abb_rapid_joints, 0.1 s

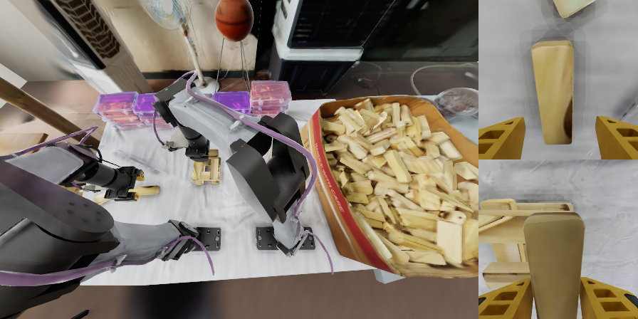R joints 46 120 106 -76 -1 -45, 283 129 113, 0 2 -100, 100 1 0, 32. L joints 52 96 57 -51 0 -41, 170 378 53, 0 1 -100, 100 5 0, 52. Camera 54 1 554, 42 -1 -91, -1 -100 0
T_ROB_R: MoveAbsJ [45.8,119.6,106.1,-75.8,-0.5,-44.9], vmax, fine, tool0;
T_ROB_R: g_MoveTo 32.3;
T_ROB_L: MoveAbsJ [52.0,95.8,57.5,-51.5,-0.1,-40.9], vmax, fine, tool0;
T_ROB_L: g_MoveTo 52.3;

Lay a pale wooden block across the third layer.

T_ROB_R: MoveAbsJ [45.7,119.6,106.5,-76.4,-0.1,-44.8], vmax, fine, tool0;
T_ROB_R: g_MoveTo 7.4;
T_ROB_L: MoveAbsJ [52.6,95.7,57.4,-51.6,0.3,-41.3], vmax, fine, tool0;
T_ROB_L: g_MoveTo 52.7;
